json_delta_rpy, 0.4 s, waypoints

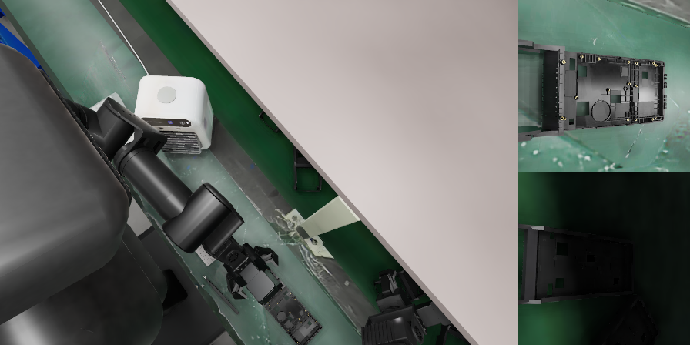R 405 -417 73, 58 -11 -81, -22 -98 -2, 100. L 154 -182 37, 5 -57 -82, -100 -8 0, 100. Camera 191 -128 841, 17 21 -96, 78 -63 0

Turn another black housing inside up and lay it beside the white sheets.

{"right": {"position": {"x": 29.8, "y": -10.0, "z": -51.9}, "rotation": {"roll": -0.5, "pitch": 1.2, "yaw": -2.3}, "grip": 0.88}, "left": {"position": {"x": -2.1, "y": 18.8, "z": 65.9}}}
